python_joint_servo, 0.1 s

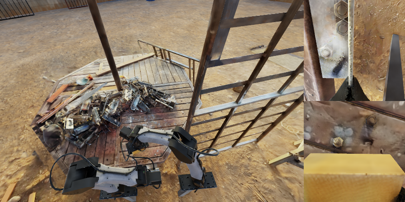R joints 60 114 86 -54 3 40, 209 116 60, 11 9 -99, 33 -94 -5, 85. L joints -87 69 24 -45 -22 -2, 70 94 9, 38 3 -93, -92 -6 -38, 3. Camera -121 32 884, 67 -4 -74, -8 -100 -2
right.servo_j([1.047, 1.997, 1.495, -0.934, 0.046, 0.704])
right.gripper.move(0.085)
left.servo_j([-1.521, 1.204, 0.416, -0.790, -0.389, -0.030])
left.gripper.move(0.003)

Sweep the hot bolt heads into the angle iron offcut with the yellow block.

right.servo_j([0.994, 2.197, 1.773, -0.947, 0.078, 0.434])
right.gripper.move(0.045)
left.gripper.move(0.000)
